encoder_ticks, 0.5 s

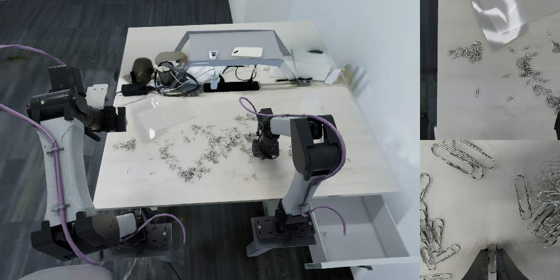R joints 4 104 52 -38 0 13, 284 -229 13, 1 0 -100, -16 -99 0, 5. L joints 12 74 90 -78 6 11, 275 290 321, 49 -1 -87, -1 -100 1, 90. Camera -135 16 867, 52 -3 -85, -7 -100 0
2095,3226,2645,1613,2047,2198,5,2183,2887,3074,1158,2120,2173,90

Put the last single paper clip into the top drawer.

2018,3123,2641,1496,2047,2199,0,2183,2887,3074,1158,2120,2173,90
